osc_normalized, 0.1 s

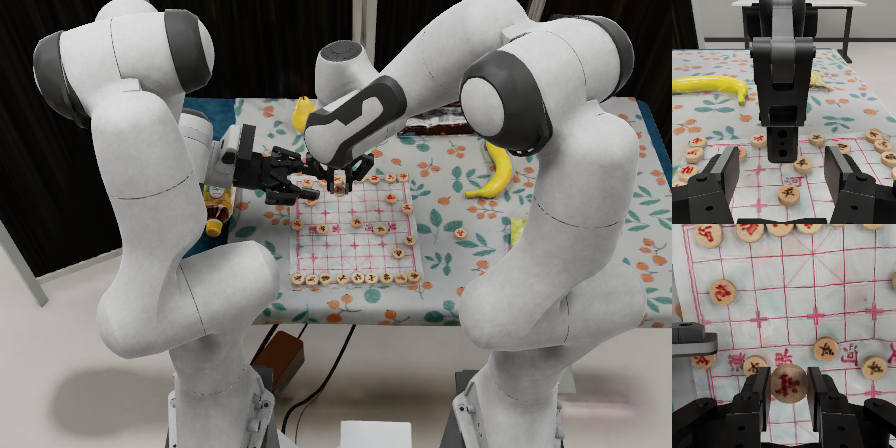R 409 52 119, 0 1 -100, -1 -100 -1, 22. L 410 106 123, -1 -97 -24, -100 1 0, 52. Camera -521 33 1162, 62 2 -78, 2 -100 0

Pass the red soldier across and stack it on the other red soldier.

[0.000, 0.000, 0.000, 0.000, 0.000, 0.000, 1.00, -0.002, -0.034, -0.007, 0.000, 0.000, 0.000, -0.22]
